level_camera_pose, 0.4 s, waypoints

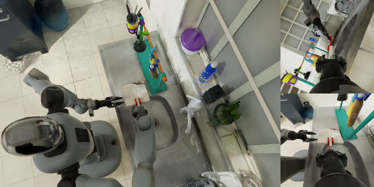R -15 1339 287, -13 87 48, 97 1 25, 4. L -133 1369 358, 99 -4 15, 10 91 -40, 49. Camera 1444, 0 96 29, 100 0 0
R496835322487587548597501525004 L467842340599496515510591460049

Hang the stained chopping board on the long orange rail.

R497832324487586549597500526000
